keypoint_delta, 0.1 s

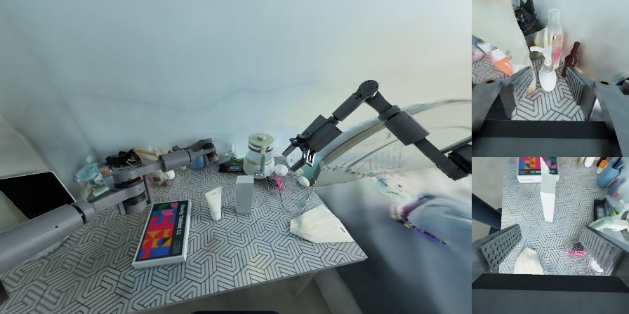R 199 375 486, -57 82 -3, -7 -2 100, 81. L -340 514 683, -70 59 41, 51 1 86, 51. Base. Camera 650, 0 58 81, 100 0 0

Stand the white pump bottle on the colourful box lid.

R500500500500500500500499500 L493506503496501492505502508 B500500500
